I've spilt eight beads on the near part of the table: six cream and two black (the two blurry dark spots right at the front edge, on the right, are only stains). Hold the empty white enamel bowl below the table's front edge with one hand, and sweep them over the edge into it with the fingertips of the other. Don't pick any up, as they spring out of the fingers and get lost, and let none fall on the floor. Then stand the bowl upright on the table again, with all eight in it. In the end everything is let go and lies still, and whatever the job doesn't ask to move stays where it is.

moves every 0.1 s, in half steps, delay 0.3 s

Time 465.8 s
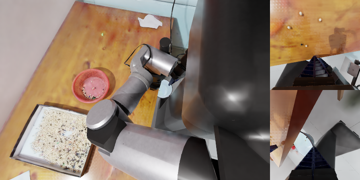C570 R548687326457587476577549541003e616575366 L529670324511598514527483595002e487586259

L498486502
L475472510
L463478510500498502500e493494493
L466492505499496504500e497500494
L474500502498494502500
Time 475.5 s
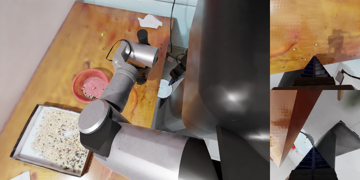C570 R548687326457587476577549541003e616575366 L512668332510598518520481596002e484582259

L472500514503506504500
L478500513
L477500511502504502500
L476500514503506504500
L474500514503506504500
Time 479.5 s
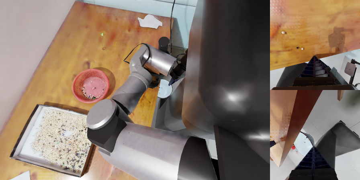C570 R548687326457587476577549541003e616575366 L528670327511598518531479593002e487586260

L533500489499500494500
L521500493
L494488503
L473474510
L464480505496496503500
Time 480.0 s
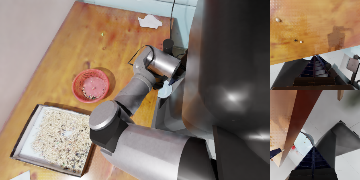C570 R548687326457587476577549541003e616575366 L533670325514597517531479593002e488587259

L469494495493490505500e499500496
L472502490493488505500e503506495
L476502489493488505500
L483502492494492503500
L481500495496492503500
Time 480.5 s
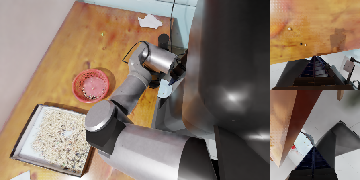C570 R548687326457587476577549541003e616575366 L528667325512598514527483595002e487585259

L476500491495490505500
L470500488493488507500
L472500490493488507500
L481500495495492505500
L483500494496494503500
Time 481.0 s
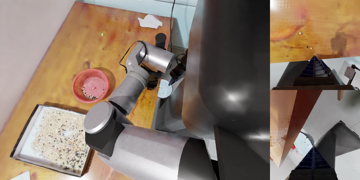C570 R548687326457587476577549541003e616575366 L522667322507599510519489598002e486585258

L483500494494492503500
L479500493495492505500
L483500494497492505500
L485500494496494503500
L485500494496494503500
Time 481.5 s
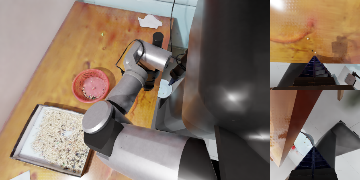C570 R548687326457587476577549541003e616575366 L517668320503600505512495599002e486584259

L485500496496494503500
L491500497
L488480502
L484458502498500500500
L486468504
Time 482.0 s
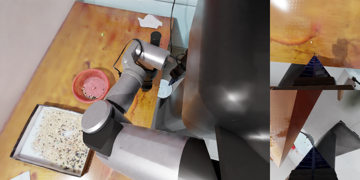C570 R548687326457587476577549541003e616575366 L514668319501600502507498600002e485584259

L494490503
hold
hold
hold
hold
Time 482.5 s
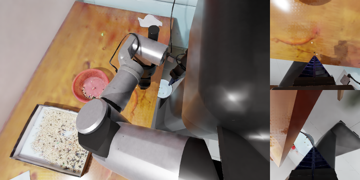C570 R548687326457587476577549541003e616575366 L511662319500600501506499600002e484581259

L496512501
L492522499
L490528499
L488528500498500500500
L492520501
L500520502
L504522501
L510516499
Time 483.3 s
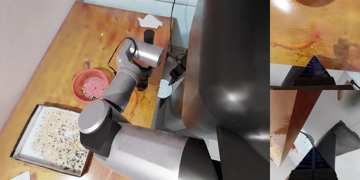C570 R548687326457587476577549541003e616575366 L508667319500600500506500600002e485583259

L512506500
L522502501502500500500
L530500500504500499500
L532500499
L530500500502500500500
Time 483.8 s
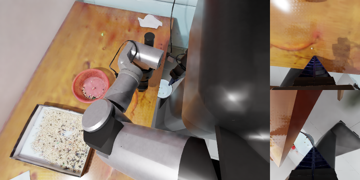C570 R548687326457587476577549541003e616575366 L510671319500600500506500600002e486584260

L532502497504500499500
L534502497
L522500499
L522500501501500496500
L526500498501500494500
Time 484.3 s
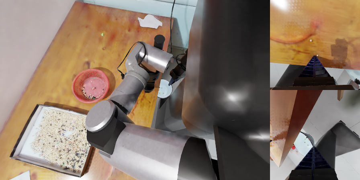C570 R548687326457587476577549541003e616575366 L517671319500600503506497600002e487586259

L532500497501500492500
L534500499501500492500
L534502499501500492500
L534500499501500492500
L534500499501500492500
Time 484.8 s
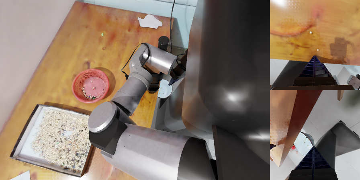C570 R548687326457587476577549541003e616575366 L523671318504600504506496600002e488587259

L536500501501500492500
L534500499501500492500
L522500501
L494488501
L474474502
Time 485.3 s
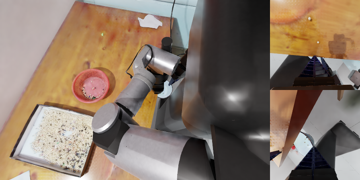C570 R548687326457587476577549541003e616575366 L530671318511599504506495600002e490589258

L474454504
L490440503
L501460504
L498488502
hold
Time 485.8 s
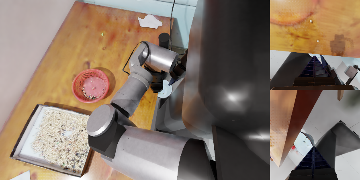C570 R548687326457587476577549541003e616575366 L529664318512599504506495600002e488587258

hold
L490504503500498502500
L479508505499496504500
L471512506499496504500
L471512506499496504500
L471510508499496504500
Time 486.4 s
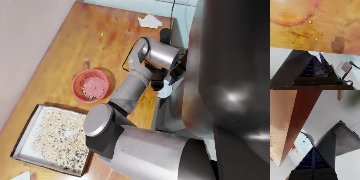C570 R548687326457587476577549541003e616575366 L528661318512599504506495600002e487586258

L471510508499496506500
L479508507
L481508507501498504500
L477510506501496504500
L473512506499496504500
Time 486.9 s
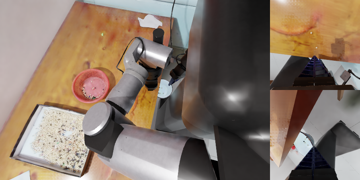C570 R548687326457587476577549541003e616575366 L520664319507600503502497600002e486585259

L473512506499496504500
L473512508499496504500
L473510508499498504500
L479508507
L493514505
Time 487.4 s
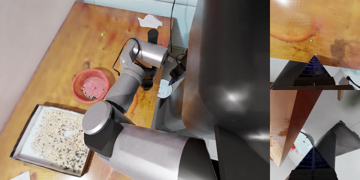C570 R548687326457587476577549541003e616575366 L515667320504600502499498600002e486585259

L501520504
L510516501502500502500
L512506502
L525500502504500499500e498498502
L529500502504500501500e500500502
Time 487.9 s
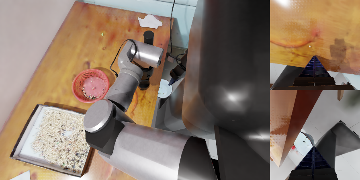C570 R548687326457587476577549541003e616575366 L511670321502600502498498600002e487585260

L528500500505502503500
L531500502504500501500
L535500501504500497500
L533500501504502497500
L531500502503500495500
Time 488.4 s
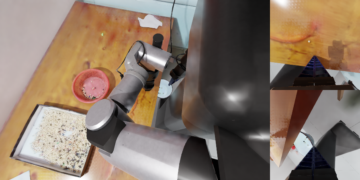C570 R548687326457587476577549541003e616575366 L516671322500600505497495600002e487586260

L535500501503500491500
L531500502503500491500
L531500502503500491500
L533502501503500491500
L531502502503500491500
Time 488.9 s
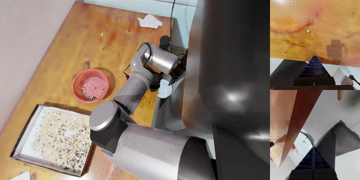C570 R548687326457587476577549541003e616575366 L523671322504600508497492600002e489588259

L531500502503500491500
L533500501503500491500
L532500499503500491500
L504488499
L476474500
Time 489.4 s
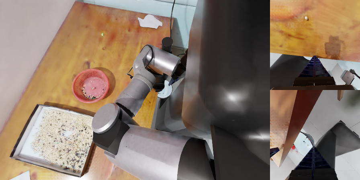C570 R548687326457587476577549541003e616575366 L530671322510599510497490599002e490589258

L462480500498498502500
L467494499
L471500496498498502500
L467500497497496505500
L475500498
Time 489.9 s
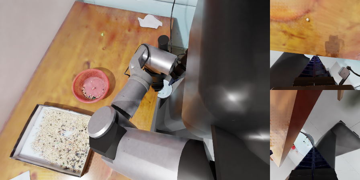C570 R548687326457587476577549541003e616575366 L528667321513599510496490599002e488588256

L475500498498498502500
L473500496498498502500
L469500497499498504500
L469502497497496505500
L475500498
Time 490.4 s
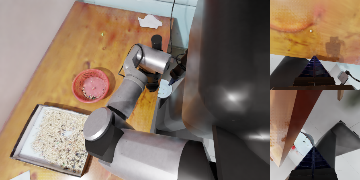C570 R548687326457587476577549541003e616575366 L522668320511599508494492600002e486586255

L473500498498498502500
L471500496497498505500
L467500497497498505500
L469500497498498502500
L473502498498496502500
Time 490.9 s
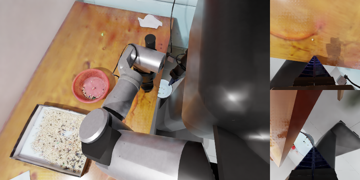C570 R548687326457587476577549541003e616575366 L515668319508600506492494600002e485585255

L475500498498496502500
L473500498499498504500
L469500497497498505500
L469500497
L475500498498498502500
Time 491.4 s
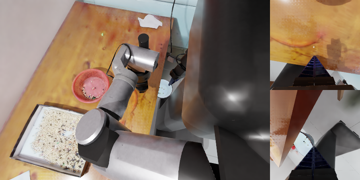C570 R548687326457587476577549541003e616575366 L508668318505600504490496599002e483583254

L473500498499496504500
L471500498497498505500
L467500497497498505500
L469500497496496503500
L477500495
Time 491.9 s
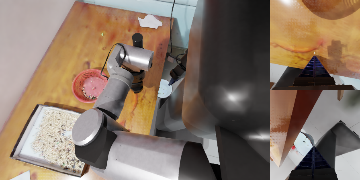C570 R548687326457587476577549541003e616575366 L503668317503600502489498599002e482582254

L488510498
L498520500
L506516501
L512506502
L521502505
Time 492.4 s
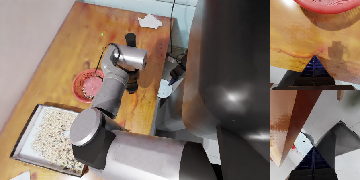C570 R548687326457587476577549541003e616575366 L496669316500600500487500599002e482581254

L531502505
L531502503
L531500503
L531502503
L533502503
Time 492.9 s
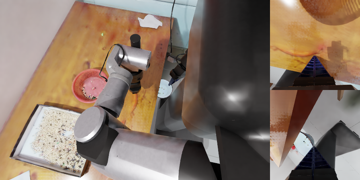C570 R548687326457587476577549541003e616575366 L500671317500600500487500599002e483582256

L522502501
L523500503
L527500504
L533500505
L520502501
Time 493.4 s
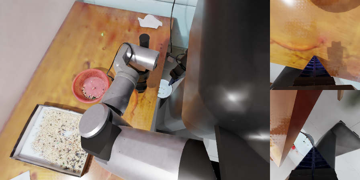C570 R548687326457587476577549541003e616575366 L506671318500600500487500599002e485584257

L520502501501500496500
L527502502501500494500
L533500505501500494500
L533500507501500494500
L533500505501500494500
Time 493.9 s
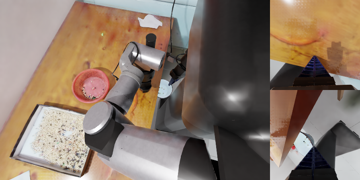C570 R548687326457587476577549541003e616575366 L512671318502600500487500599002e486585259

L533500503501500494500
L523500503
L523500503503500495500
L529500504505500495500
L533502505505500495500
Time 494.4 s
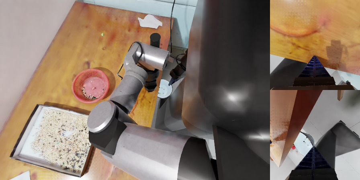C570 R548687326457587476577549541003e616575366 L519671319506600501487500599002e488587259

L521502503
L521500503503500495500
L527500504503500495500
L533500505505500495500
L523500505
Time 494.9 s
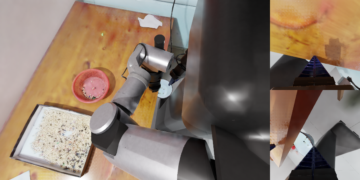C570 R548687326457587476577549541003e616575366 L525671320510599504487497599002e489588259

L523500503503500495500
L527500504503498495500
L533500505505498495500
L521500505
L494488499
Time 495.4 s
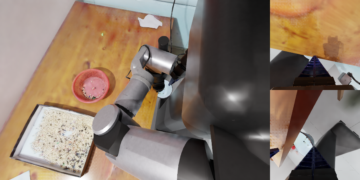C570 R548687326457587476577549541003e616575366 L530671321513599507486495599002e490590258

L471474496
L466478491498498502500
L476488485
L483492478498496502500
L481492479
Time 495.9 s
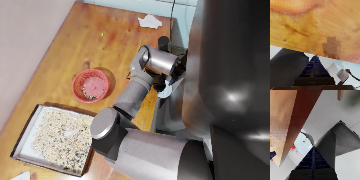C570 R548687326457587476577549541003e616575366 L531668321515598509485493599002e489590256

L481492481498496502500
L479494481498494502500
L481494481498494500500
L488496488
L488494488498498502500
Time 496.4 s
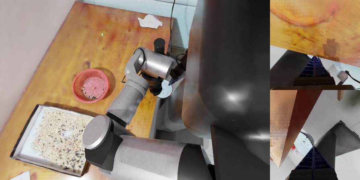C570 R548687326457587476577549541003e616575366 L525666315512599508482495598002e486588251

L485494482498496502500
L481494479
L481494481498494502500
L483492480498494502500
L481492481498496502500
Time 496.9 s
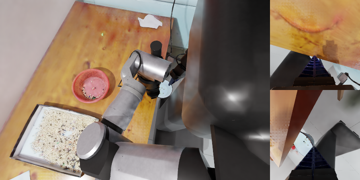C570 R548687326457587476577549541003e616575366 L521665311511599506479496598002e484587247

L479494479498496502500
L488496488
L488496488498496500500
L485494484498496500500
L479494479498494502500
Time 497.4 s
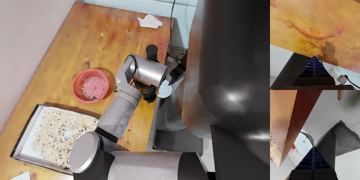C570 R548687326457587476577549541003e616575366 L516663306509599505475497597002e482585242

L483492482
L483494484498496502500
L486494486
L488496488498496500500
L488496488
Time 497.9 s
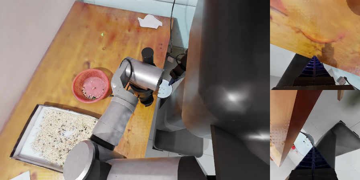C570 R548687326457587476577549541003e616575366 L512662301508600504471499596002e480583238

L488496490498498502500
L491496491
L491474495
L489452494
L492464499
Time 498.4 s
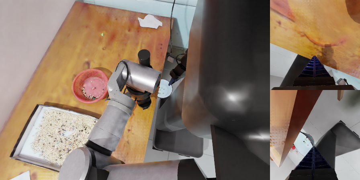C570 R548687326457587476577549541003e616575366 L509661298507600502469500595002e479582235

L496488501
hold
hold
R509500507
R518500515
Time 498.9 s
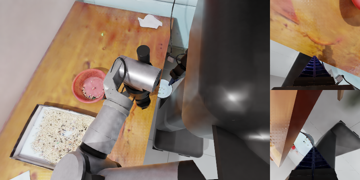C570 R548687326457587476577549541003e616575367 L508655297506600502469500595002e478579234

R529502520498500500498
R527502520
R529502518
R529502516
R529502516498500500498
R529502516
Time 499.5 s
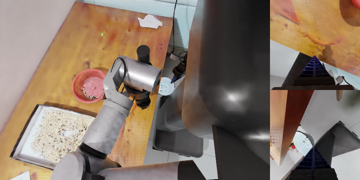C570 R552687330456586475576551541003e616572371 L507655297506600502469500595002e478579234

R531502518498500498498
R529502518
R527502518498500500498
R527502516
R527500518
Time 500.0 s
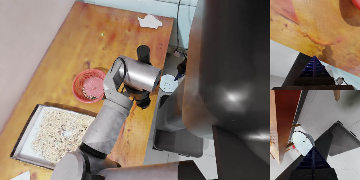C570 R557687334455586474576552540003e616569375 L507655297506600502469500595002e478579234

R525494519498500500498
R527492518
R524496515
R514486510
R507476507
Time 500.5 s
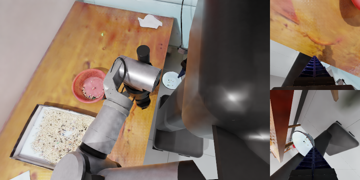C570 R563687339454585473575553539003e614565380 L507655297506600502469500595002e478579234

R503470508
R503470508
R501472508
R501472506
R503472506
